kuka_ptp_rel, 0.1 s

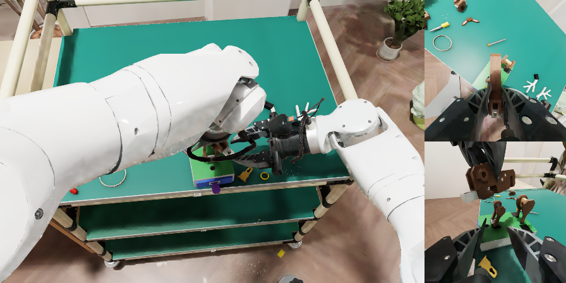R joints -38 -62 40 -40 29 -7 73, 541 -79 93, 11 90 -42, 99 -13 -1, 48. L joints -26 -93 47 -70 145 -10 51, 535 -27 172, 33 1 -94, 63 -75 21, 20. Camera 179 6 746, 51 -5 -86, -9 -100 1

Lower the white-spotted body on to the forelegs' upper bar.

R: PTP_REL {A1 0.04, A2 -0.04, A3 -0.18, A4 0.07, A5 0.10, A6 -0.03, A7 0.03}
R: GRIP(47.9)
L: PTP_REL {A1 -0.82, A2 -1.12, A3 0.91, A4 -1.62, A5 2.26, A6 -0.02, A7 -0.95}
L: GRIP(0.0)
